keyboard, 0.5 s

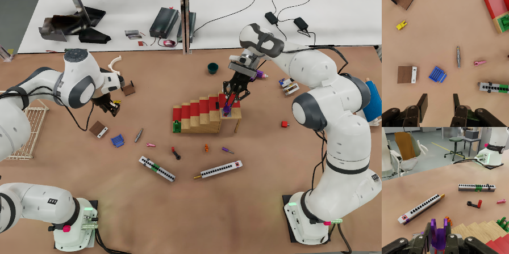R 167 974 602, -42 51 -75, -88 -2 48, 23. L -355 919 530, 0 100 0, 90 0 -43, 41. Camera 1206, -1 90 44, 100 1 0

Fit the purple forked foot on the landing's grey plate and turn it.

R> x23
